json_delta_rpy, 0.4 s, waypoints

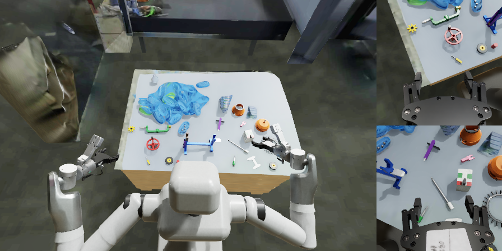R 390 -371 245, 68 38 -62, 40 -91 -11, 70. L 255 412 322, 68 -25 -68, -35 -94 0, 70. Camera -122 19 1243, 51 1 -86, 3 -100 1

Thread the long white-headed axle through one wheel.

{"right": {"position": {"x": 37.7, "y": 44.0, "z": -6.4}, "rotation": {"roll": -4.7, "pitch": -1.3, "yaw": 5.3}}, "left": {"position": {"x": 0.0, "y": 0.1, "z": 0.0}, "rotation": {"roll": 0.0, "pitch": 0.1, "yaw": 0.0}}}
